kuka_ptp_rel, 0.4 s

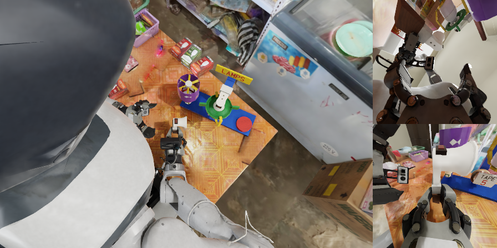R joints -46 -44 -26 -110 -36 41 -41, 247 1 131, 69 72 -9, 72 -70 -3, 20. L joints 83 -30 -19 -111 -72 -36 -28, 208 58 196, 49 -87 8, 57 38 73, 117. Camera 128 -177 925, 20 19 -96, 71 -71 1

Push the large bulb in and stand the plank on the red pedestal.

R: PTP_REL {A1 -2.00, A2 0.64, A3 2.39, A4 0.00, A5 -2.06, A6 -0.83, A7 1.47}
R: GRIP(0.0)
L: PTP_REL {A1 -1.80, A2 3.65, A3 -1.01, A4 -1.56, A5 15.34, A6 -1.20, A7 6.26}
L: GRIP(118.2)
